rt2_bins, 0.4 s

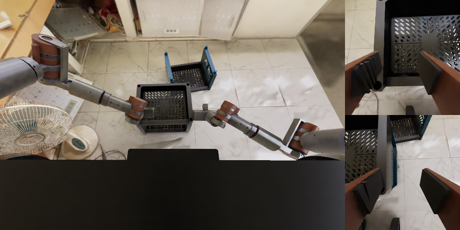R 478 -173 353, 53 2 -85, 0 -100 -3, 50. L 495 172 350, 53 3 -85, 0 -100 -3, 49. Base. Head 0 68. Camera 154 -1 1112, 37 1 -93, 0 -100 0

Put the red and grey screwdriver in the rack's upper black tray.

0 128 128 128 128 128 128 82 128 128 128 128 128 128 84 127 113 125 128 128
